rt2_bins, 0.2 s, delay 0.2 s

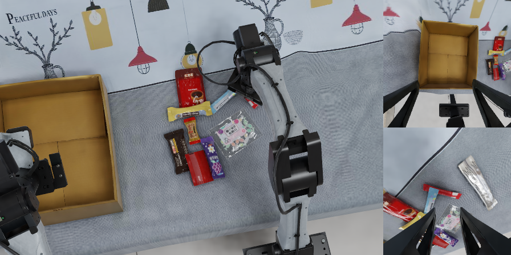R 411 -215 70, 2 0 -100, -63 -78 -1, 46. L 277 285 300, 46 2 -89, 3 -100 -1, 98. Camera 32 3 1419, 23 -4 -97, -19 -98 0

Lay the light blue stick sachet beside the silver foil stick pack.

0 130 134 128 128 127 116 135 128 128 128 128 128 128 0
